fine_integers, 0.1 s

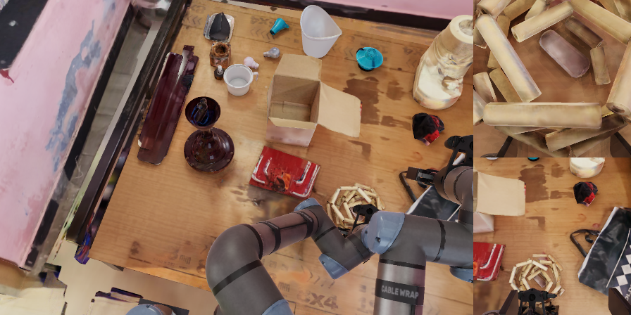R 462 -371 473, 47 -2 -88, -3 -100 0, 87. L 427 -303 10, 27 -2 -96, -4 -100 0, 87. Camera -4 -2 1363, 42 10 -90, 22 -97 0
46206,-37056,47325,30383,-478,7600,8660,42701,-30325,1024,31006,-646,4307,8726

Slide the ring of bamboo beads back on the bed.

46186,-37076,47333,30377,-482,7604,8720,45081,-30377,997,31014,-681,4280,8756
